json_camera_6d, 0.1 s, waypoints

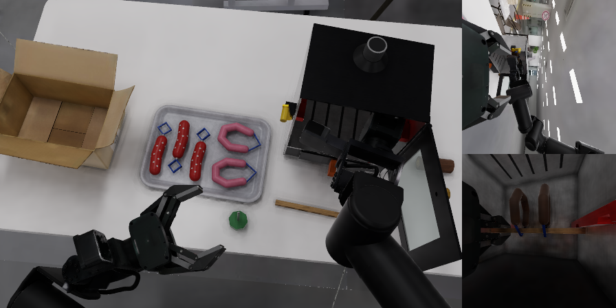R 298 -120 808, 39 -85 35, 1 -37 -93, 10. L -27 94 668, 91 -41 -5, 37 86 -35, 90. Camera 894, 0 -37 -93
{"right": {"position": [0.298, -0.120, 0.808], "rotation": [-0.922, -0.361, 0.140, 0.006, -0.375, -0.927], "gripper": 0.010}, "left": {"position": [-0.027, 0.094, 0.668], "rotation": [-0.188, -0.295, -0.937, 0.370, 0.862, -0.346], "gripper": 0.090}}

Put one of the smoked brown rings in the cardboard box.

{"right": {"position": [0.298, -0.122, 0.802], "rotation": [-0.924, -0.357, 0.138, 0.004, -0.370, -0.929], "gripper": 0.000}, "left": {"position": [-0.027, 0.094, 0.668], "rotation": [-0.188, -0.295, -0.937, 0.370, 0.862, -0.346], "gripper": 0.089}}
